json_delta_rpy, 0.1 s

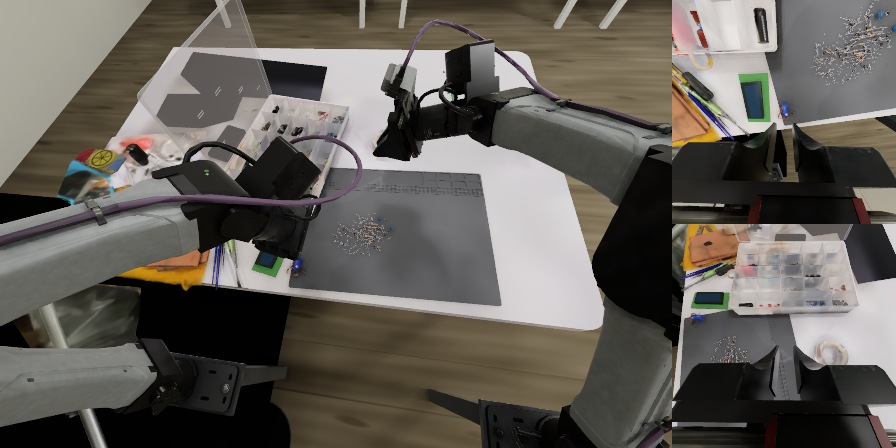R 472 -7 123, 16 89 -43, 98 -18 0, 22. L 246 143 90, 38 -6 -93, -20 -98 -2, 25. Camera 62 2 564, 45 12 -89, 13 -99 -7

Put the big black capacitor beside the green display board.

{"left": {"position": {"x": 0.3, "y": -0.2, "z": 0.6}, "grip": 0.30}}
